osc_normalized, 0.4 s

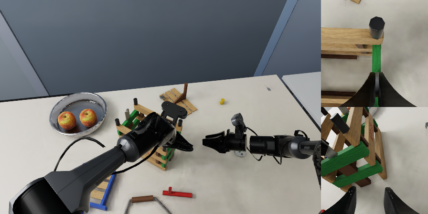R 374 -195 106, 38 85 -37, 65 -53 -55, 30. L 371 -70 146, 43 -30 -85, -58 -81 0, 3. Camera 0 7 746, 65 -7 -76, -10 -99 0

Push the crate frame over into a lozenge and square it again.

[0.000, 0.000, 0.000, 0.000, 0.000, 0.000, 0.39, 0.015, 0.015, -0.001, 0.000, 0.000, 0.000, 1.00]
